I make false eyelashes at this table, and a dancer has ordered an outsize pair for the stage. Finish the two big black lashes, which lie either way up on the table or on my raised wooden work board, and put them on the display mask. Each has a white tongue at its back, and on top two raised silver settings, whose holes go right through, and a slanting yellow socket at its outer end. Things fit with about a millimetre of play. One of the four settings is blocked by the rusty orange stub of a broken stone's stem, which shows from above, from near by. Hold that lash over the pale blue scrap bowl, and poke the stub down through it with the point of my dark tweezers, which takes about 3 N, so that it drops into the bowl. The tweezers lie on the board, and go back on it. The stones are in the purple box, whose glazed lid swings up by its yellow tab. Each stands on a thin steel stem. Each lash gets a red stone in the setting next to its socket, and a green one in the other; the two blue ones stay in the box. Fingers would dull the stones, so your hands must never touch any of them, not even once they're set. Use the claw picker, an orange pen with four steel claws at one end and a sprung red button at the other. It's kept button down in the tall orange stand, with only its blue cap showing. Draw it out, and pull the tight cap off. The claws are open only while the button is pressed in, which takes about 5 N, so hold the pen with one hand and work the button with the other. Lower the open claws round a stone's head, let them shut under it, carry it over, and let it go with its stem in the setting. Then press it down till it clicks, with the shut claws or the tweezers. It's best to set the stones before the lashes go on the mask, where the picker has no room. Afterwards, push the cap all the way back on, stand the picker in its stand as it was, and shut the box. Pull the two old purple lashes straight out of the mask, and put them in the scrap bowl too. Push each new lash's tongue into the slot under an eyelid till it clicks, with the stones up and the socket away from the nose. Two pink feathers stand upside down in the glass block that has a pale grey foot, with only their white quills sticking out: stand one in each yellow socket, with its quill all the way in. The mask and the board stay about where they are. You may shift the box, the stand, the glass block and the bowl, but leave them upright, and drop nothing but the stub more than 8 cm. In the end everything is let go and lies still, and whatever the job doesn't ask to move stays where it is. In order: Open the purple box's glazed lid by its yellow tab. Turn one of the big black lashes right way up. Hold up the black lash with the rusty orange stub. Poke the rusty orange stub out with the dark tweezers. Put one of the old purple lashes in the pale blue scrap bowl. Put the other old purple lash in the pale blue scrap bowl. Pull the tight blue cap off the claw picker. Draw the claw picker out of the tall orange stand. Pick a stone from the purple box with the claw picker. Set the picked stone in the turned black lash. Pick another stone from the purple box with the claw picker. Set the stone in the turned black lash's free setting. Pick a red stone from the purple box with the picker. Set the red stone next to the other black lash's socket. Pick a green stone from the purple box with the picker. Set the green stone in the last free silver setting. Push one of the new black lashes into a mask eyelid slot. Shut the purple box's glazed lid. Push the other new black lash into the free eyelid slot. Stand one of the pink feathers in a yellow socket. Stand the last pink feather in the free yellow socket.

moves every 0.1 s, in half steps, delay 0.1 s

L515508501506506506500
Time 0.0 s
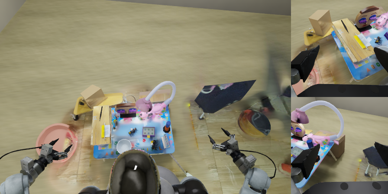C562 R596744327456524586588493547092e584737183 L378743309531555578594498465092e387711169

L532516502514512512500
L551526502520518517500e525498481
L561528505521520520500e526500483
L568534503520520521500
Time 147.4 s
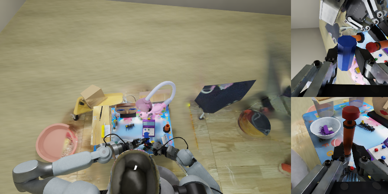C562 R490796319416541535537496593014e602750217 L496773318583542536462591483028e355714262

R497498503 L499516498
R499500503 L501514497
R497498503 L501514496
R497498505 L499514498
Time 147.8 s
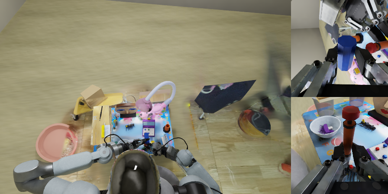C562 R490798318416541535537496593014e602750217 L496775318583542536462591483028e355714262

R497498505 L499516498
R497494505 L499512498
R497492505 L499508498
R497490505 L499506498
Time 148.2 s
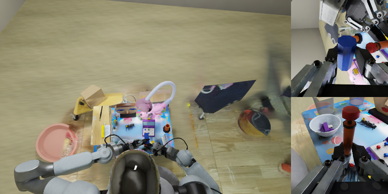C562 R490799318416541535537496593014e602750217 L496776318583542536462591483028e356715262

R497490505 L499506498
R497490505 L499504498
R497490505 L500504500
R497492505 L500504500
R499494504 L497504499
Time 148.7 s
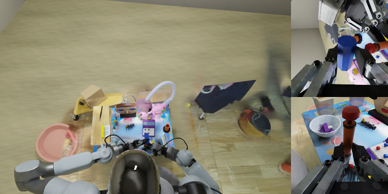C562 R489799318416540535537496593014e602750217 L496776318583542536462591483028e356715262

R499494503 L497504499
R499496503 L497504499
R499496503 L497504499
R501496502 L497504499
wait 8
R499490498 L500492500
R497482499 L500482500
R498476501 L503470501
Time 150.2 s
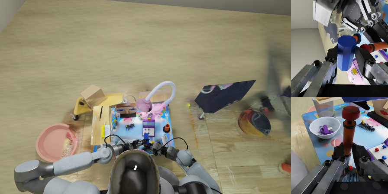C562 R489797319415540535537496593014e602750217 L496777318583543536461590482028e355714262

R500474500 L504466501
R500484500 L504478501
R500494500 L504488499
L502494499
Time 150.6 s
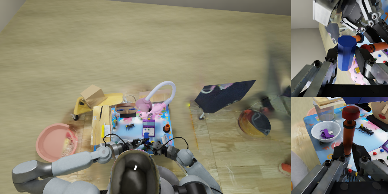C562 R489793319415540536537495593014e603750217 L496773318583543536461590482028e355713261

L502494499
L503494501
L503494501
L502494499
L502494499
L502494499
L502494499
L503494501
L503496501
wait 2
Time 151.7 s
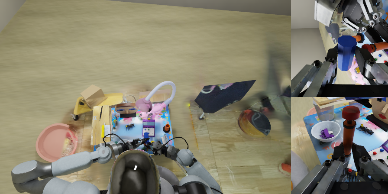C562 R489793319415540536537496593014e603750217 L496772318583542536461591482028e355713261

R491500492 L493500492
R483500487 L485500486
R484500489 L488502489
R492506494 L496506495
R497512499 L501510496
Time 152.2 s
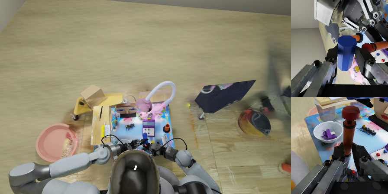C562 R487793317415540535537495593014e602750216 L494772317583542536461591483028e354711258

R500514500 L499516498
R500514500 L500516500
R500510500 L500512500
R498508501 L500510500
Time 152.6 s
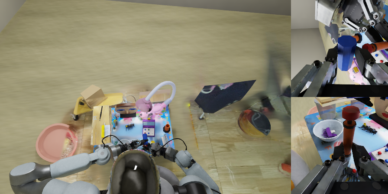C562 R487795317415540535537496593014e602750216 L494774316583542535461591483028e354712259

R498508501 L500510500
R500510500 L500510500
R500510500 L502510499
R500512500 L502512499
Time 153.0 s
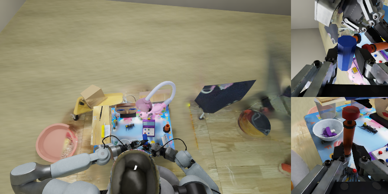C562 R487796317415539535537495593014e601750216 L494775316583542535461591483028e354712259

R502514499 L502512499
R500508500 L500508500
R500506500 L501504502
R500506500
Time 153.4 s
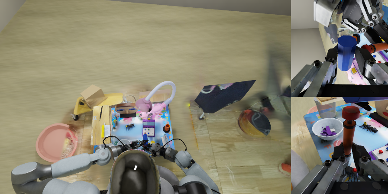C562 R487797317415539535537495593014e601751216 L494777316583542535461591483028e354713259

R500506500
R500506500
R502506499
R502506499
R502506499
R502506499
R502506499
R502506499
R502506499
R502506499
R502506499
R502506499
R502490499 L500486500
R504476499 L500470500
R502458499 L500454500
R498444501 L499448498
R496460508 L500466506502500499490
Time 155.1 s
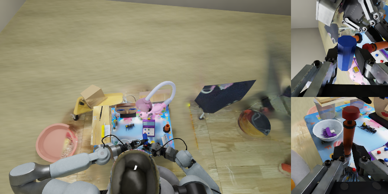C562 R488793317416541536537496593014e602750216 L494772316583543536461590482028e354712259

R496480514 L502486514502498499490
R498490526 L501498527500494500490
R498492532 L500500538500492500490
R498494551 L500502557500490500490
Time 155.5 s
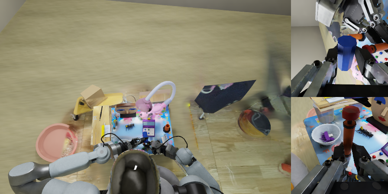C562 R488790321416541535537496593014e602751219 L494769319582542538462591481028e354711260

R498494564 L499504568500488500490
R500494546 L497500549503490501490
R500494540 L497500543503492501490
R498494539 L499500542500492500490
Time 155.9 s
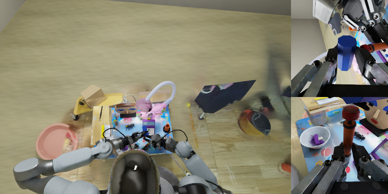C562 R488790330416540536537496593014e600756227 L494770330579542544464591478028e356714265

R500492544 L499500547500492500490
R497494530 L498500532502494499490
R497496522 L499500528503494501490
R497496518 L499502523
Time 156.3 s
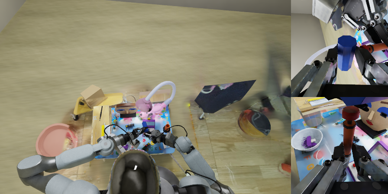C562 R488790337416540536537495593014e599759233 L494770337577542548465591476028e358716268

R497496518 L500502519500498500490
R497496516 L497502518
R497496509 L500500513500498500490
R498498507 L501500510
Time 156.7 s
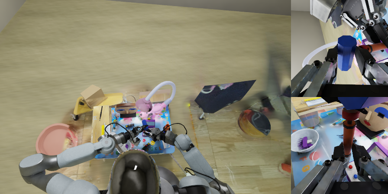C562 R488791341416540536537496593014e598760236 L494771340576543549465590475028e359717270

R497498505 L501500510502498499490
R496498508 L497502511
R496498508e506498511 L499504511
R496496508e506496511 L501504508500498500490
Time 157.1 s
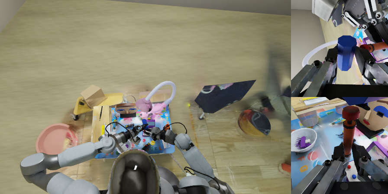C562 R488792342416540536537496593014e598761237 L494772342576542550466591476028e359717270

R499496503
R498494501
R498494501
R498494501
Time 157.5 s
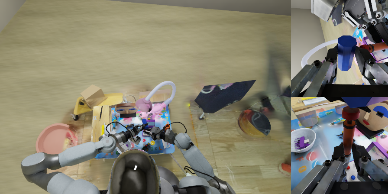C562 R488792343416540536537496593014e598760238 L494772343575542551466591475028e360718271

R497492499
R497492499
R498492501
R498492501
R497492499
R497492499
R498492501
R498492501
R497492499
R499494503 L501508502
R500496506 L501516504
R500498506 L501524508
R498496507 L501526508
R498496507 L501526508
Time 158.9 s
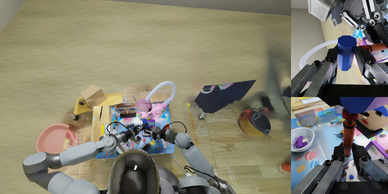C562 R489793344416541536537496593014e598760239 L495775344575542551466591476028e360719272

R499494509 L498528507
R497492505 L497524503
R494488502 L494518500
R494494502 L494522500
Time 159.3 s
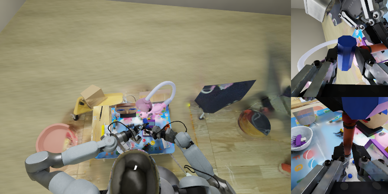C562 R489795345416541535537496593014e598761239 L496777345576541551467591476028e361721273

R494502502 L493528498
R496508501 L495534497
R498510501 L495532497
L495522497
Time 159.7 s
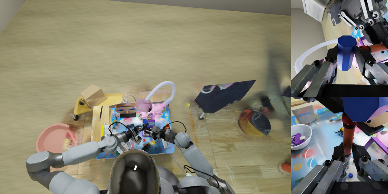C562 R489797345416541535537496593014e597761239 L496780345576541551467591476028e362721273

R496494501 L495516497
R496492501 L495508497
R498494501 L495500497
R498494501 L495492497
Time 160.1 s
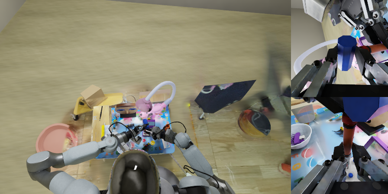C562 R489798345416541535537496593014e597761239 L496780345576541551467591476028e362722273

R498494501 L496488499
R498494501 L496490501
R498494501 L496492501
R498496501 L496490501
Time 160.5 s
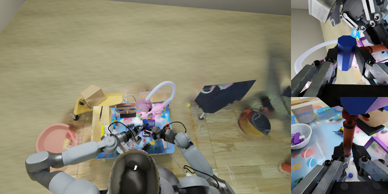C562 R489797345416540535537496593014e597761239 L496778344575542550466591475028e361721273

R500496500 L499488503
L499490503
L497494503
L496498501
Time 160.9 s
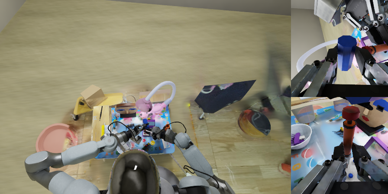C562 R489797345416540535537496593014e597761239 L496777344575542550466591475028e361720273

R500492500 L496500501
R500490500 L496498501
R500492500 L497498503
R500496500 L497498503
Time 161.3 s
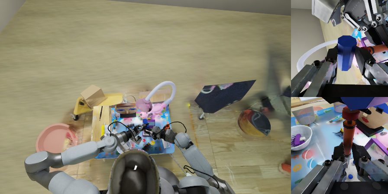C562 R489796345415540536537496593014e597761239 L496776344575542550466591475028e361720273

L497498503
hold
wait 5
R500492500 L500494500
R500486500 L500486500
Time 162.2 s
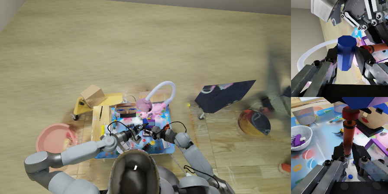C562 R489796345415540535537496593014e598761239 L495776344575542551466591475028e361720273

R500474500 L500472500
R500466500 L500466500
R491476505 L493476504500498500490
R480490511 L482492510500496500490
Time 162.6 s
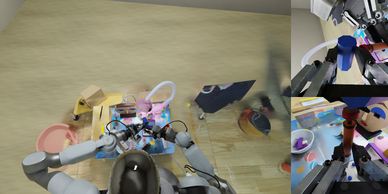C562 R489791345416540536537496593014e598761240 L495771345575542551466591475028e360718272

R465500516 L468500519500492500490
R458502520 L459500524502490499490
R447502526 L445502533500488500490
R439502531 L434506536498486501490
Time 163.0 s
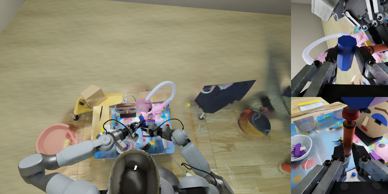C562 R482790349416540536537495593014e594764245 L488770348572542555468591473028e358716269

R439502531 L438502537501486502490
R440504530e466518551 L440502536501486502490
R439504533e465514554 L437502538500484500490
R442504529 L437502538502484499490
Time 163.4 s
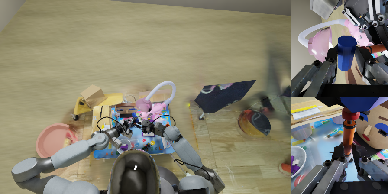C562 R470790355416540536537495593014e586769254 L476770355566543561470590470028e356713263

R465504516 L464504520500492500490
R473506513 L471508516500494500490
R471510516 L468506517500494500490
R469506514 L468508517500492500490
